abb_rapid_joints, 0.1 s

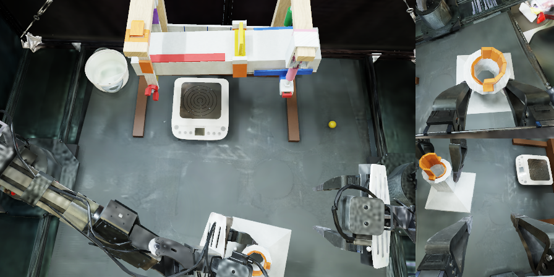R joints 36 -31 34 -36 61 44, -86 -170 257, 16 65 -74, 98 -1 20, 60. L joints -26 13 11 55 25 -53, -170 -59 169, 0 -80 -60, -96 17 -22, 42. Camera -183 23 836, 36 2 -93, 5 -100 0
T_ROB_R: MoveAbsJ [35.9,-31.1,34.3,-35.9,61.5,44.5], vmax, fine, tool0;
T_ROB_R: g_MoveTo 60.3;
T_ROB_L: MoveAbsJ [-26.5,12.8,11.5,55.2,24.9,-53.4], vmax, fine, tool0;
T_ROB_L: g_MoveTo 41.9;

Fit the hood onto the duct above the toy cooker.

T_ROB_R: MoveAbsJ [38.4,-30.0,37.1,-43.4,58.5,50.4], vmax, fine, tool0;
T_ROB_R: g_MoveTo 60.4;
T_ROB_L: MoveAbsJ [-25.6,7.2,18.1,58.5,23.2,-52.7], vmax, fine, tool0;
T_ROB_L: g_MoveTo 28.5;
